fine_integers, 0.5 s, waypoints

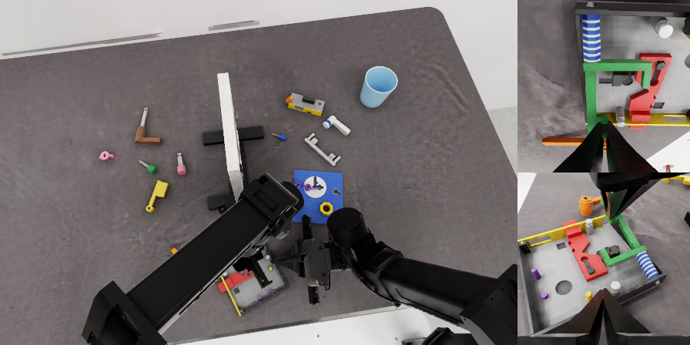R 215 -48 27, 8 87 -49, 99 -10 -1, 0. L 234 43 56, -15 35 -93, -93 -38 0, 4. Camera 149 -6 747, 35 -4 -94, -14 -99 -1
21487,-4758,2664,-16659,-15023,-9727,0,23418,4339,5632,-24009,16112,4736,446

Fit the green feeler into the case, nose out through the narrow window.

21223,-5602,1031,-17510,-14995,-9166,0,23568,4014,5235,-24204,16218,4264,0
